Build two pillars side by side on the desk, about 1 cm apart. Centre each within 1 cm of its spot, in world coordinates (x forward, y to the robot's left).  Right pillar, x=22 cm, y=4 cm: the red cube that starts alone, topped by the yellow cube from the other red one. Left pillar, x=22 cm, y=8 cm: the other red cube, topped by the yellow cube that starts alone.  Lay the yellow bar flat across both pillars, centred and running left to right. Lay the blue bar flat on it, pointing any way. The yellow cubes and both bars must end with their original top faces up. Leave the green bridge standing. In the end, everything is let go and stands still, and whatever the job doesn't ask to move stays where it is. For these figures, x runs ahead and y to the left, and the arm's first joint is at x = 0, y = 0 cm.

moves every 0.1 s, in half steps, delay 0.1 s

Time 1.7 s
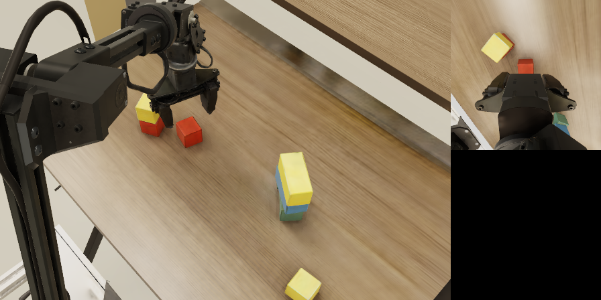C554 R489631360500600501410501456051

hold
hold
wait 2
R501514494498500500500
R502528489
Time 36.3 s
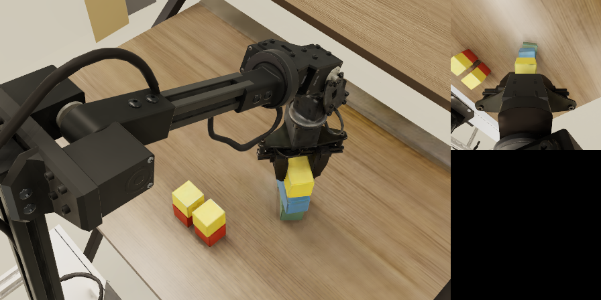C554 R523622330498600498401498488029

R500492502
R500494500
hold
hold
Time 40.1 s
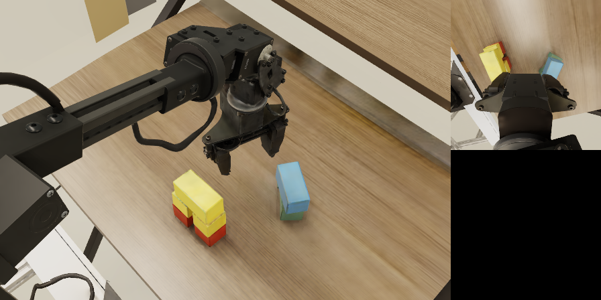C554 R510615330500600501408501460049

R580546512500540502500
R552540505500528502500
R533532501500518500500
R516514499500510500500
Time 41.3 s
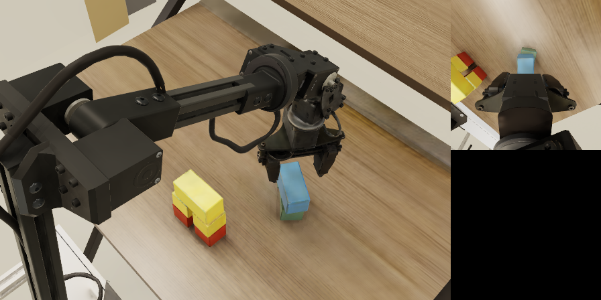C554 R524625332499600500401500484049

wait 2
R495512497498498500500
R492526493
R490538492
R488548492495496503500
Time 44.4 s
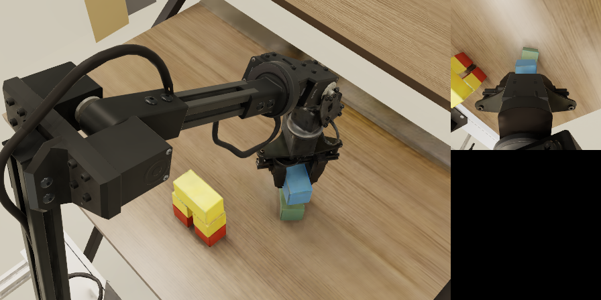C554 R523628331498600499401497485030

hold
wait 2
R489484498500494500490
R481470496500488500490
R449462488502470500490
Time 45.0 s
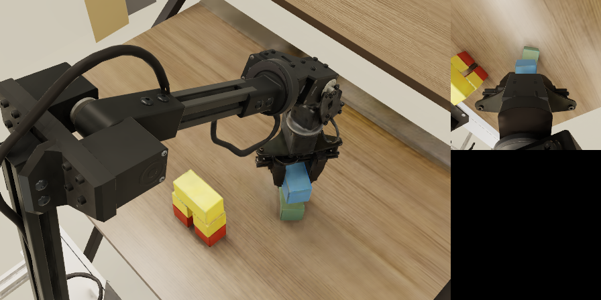C554 R523626331498600499401497484030

R419460482500452500490
R397464479498442500490
R395470479500438498490
R402484480500446498490
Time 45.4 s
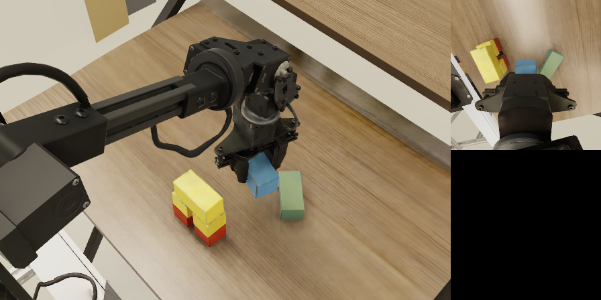C554 R508618328498600499412498453030

R415496483500458500490
R444516487498474500490
R472528492498486498490
R489530496498494500490
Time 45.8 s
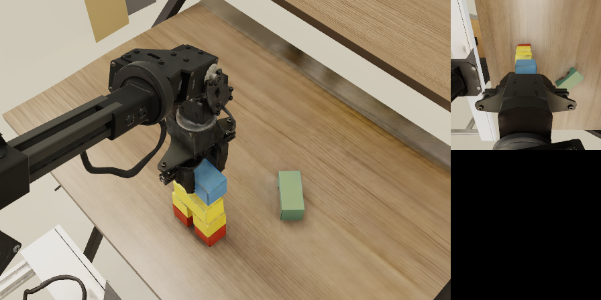C554 R494617324498600498425497434030

R496524499
R498518500500498500522
R498512500500498500522
R498508498498498500516
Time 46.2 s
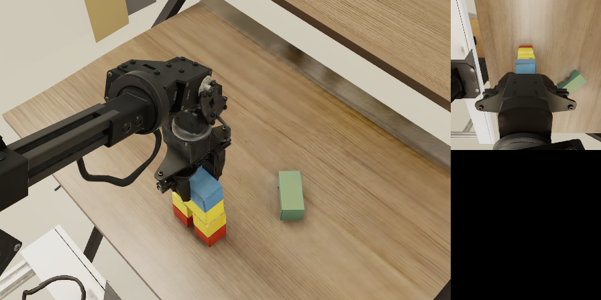C554 R493620324499600499426498433041

R498508498
R498508500
R498506500
R498504500
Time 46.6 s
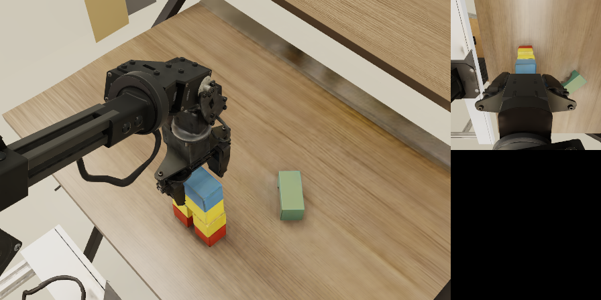C554 R493620324499600499426499433050

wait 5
R503488505
R508474511
R506458509
R503444505
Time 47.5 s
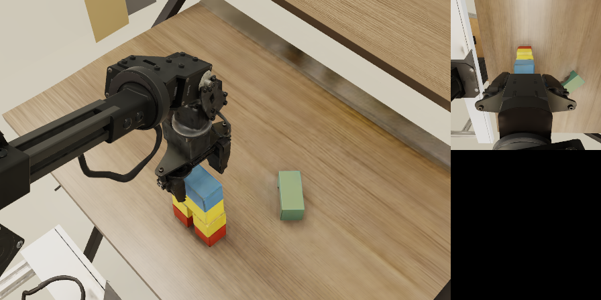C554 R494618325499600498427498432050

R500440502
R500440500
R500450498
R499464496
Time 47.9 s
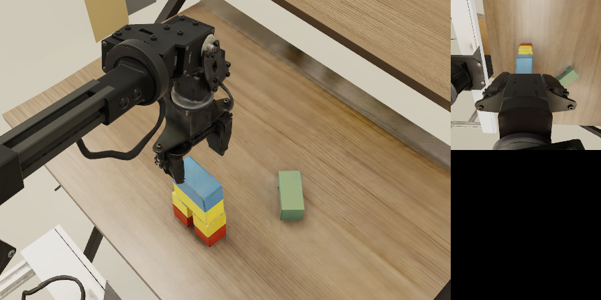C554 R494609325497600496427496432050

R499478496
R500486498
R500490498
R500490498
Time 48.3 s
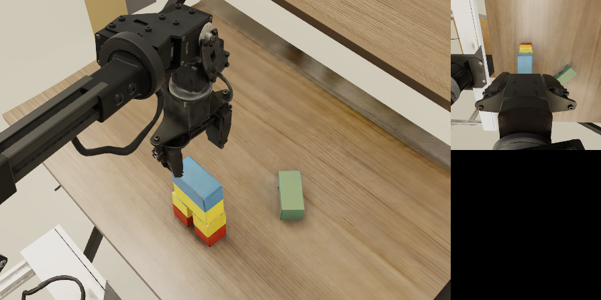C554 R494607325498600497427496432050

R500490498
R500494498
hold
hold
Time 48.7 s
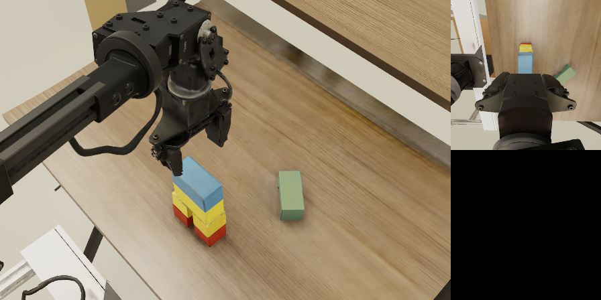C554 R494606325498600497427497432050

hold
hold
hold
hold
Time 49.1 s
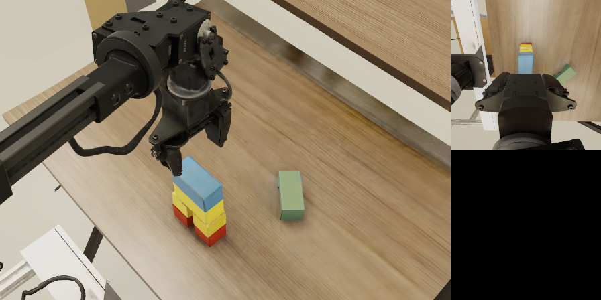C554 R493606325498600497427497432050

hold
hold
hold
hold
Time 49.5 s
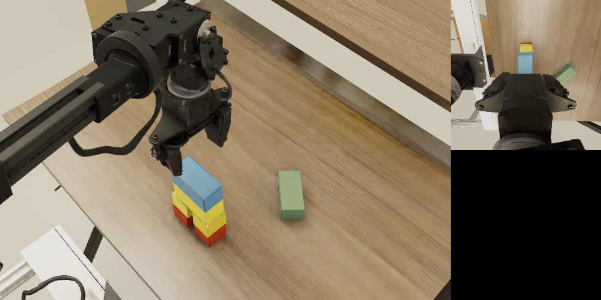C554 R493605325498600497427497432050

hold
hold
hold
hold
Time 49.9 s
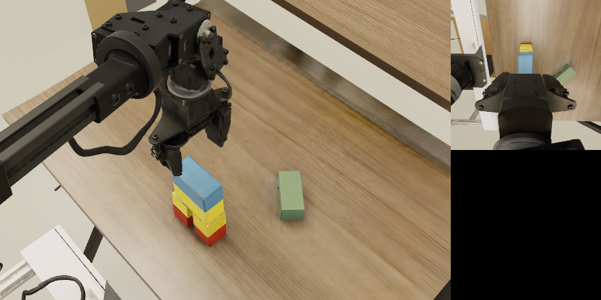C554 R493605325498600497427497432050

done
